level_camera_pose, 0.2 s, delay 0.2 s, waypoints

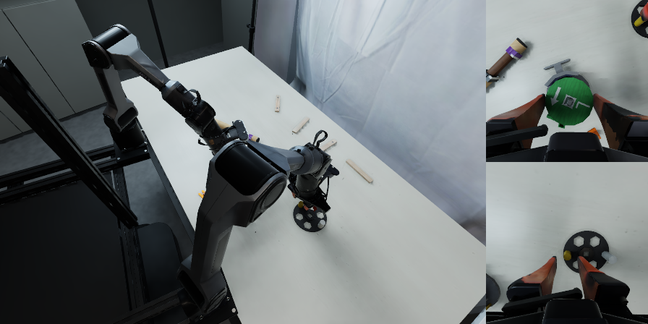R 188 640 349, 11 99 8, 59 1 -81, 34. L -33 616 475, 32 94 9, 25 0 -97, 82. Camera 688, 1 79 61, 100 -1 0
R547660337511599508559501419034 L492654369532594509525500403082

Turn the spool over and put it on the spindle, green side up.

R547660337511599508559500419033 L492657369531595509525501403041
